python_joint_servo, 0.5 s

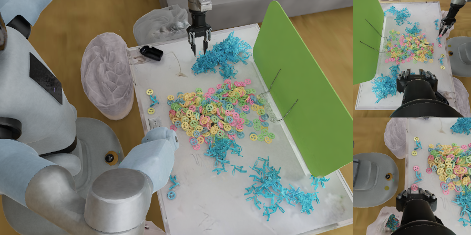R joints -125 -54 62 112 67 -22 -17, 365 -103 18, 0 29 -96, 100 0 0, 28. L joints -49 -53 89 -64 -43 17 70, 599 204 176, 1 -30 -95, -100 -1 -1, 37. Camera 344 -481 1005, 11 45 -89, 97 -23 0
right.servo_j([-2.184, -0.937, 1.085, 1.956, 1.168, -0.379, -0.290])
right.gripper.move(0.028)
left.servo_j([-0.852, -0.933, 1.559, -1.109, -0.752, 0.292, 1.229])
left.gripper.move(0.037)

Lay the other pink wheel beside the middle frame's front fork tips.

right.servo_j([-2.188, -0.958, 1.067, 1.943, 1.181, -0.354, -0.280])
right.gripper.move(0.041)
left.servo_j([-0.854, -0.934, 1.567, -1.110, -0.761, 0.290, 1.225])
left.gripper.move(0.038)
